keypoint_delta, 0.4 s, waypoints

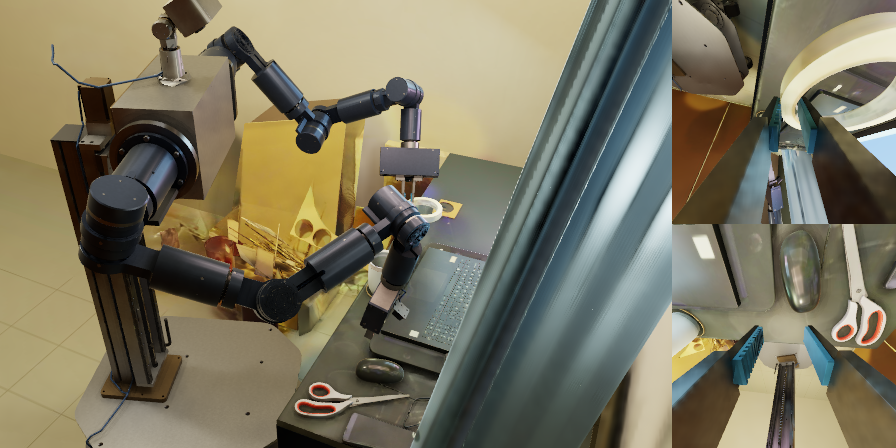R 81 1008 1083, -20 96 20, -41 10 -91, 39. L 196 1013 1564, -4 84 -53, 100 1 -5, 15. Camera 1131, 0 56 83, 100 0 0

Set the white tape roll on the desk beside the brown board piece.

R481540439475512454532502452 L535544551486500500516500498
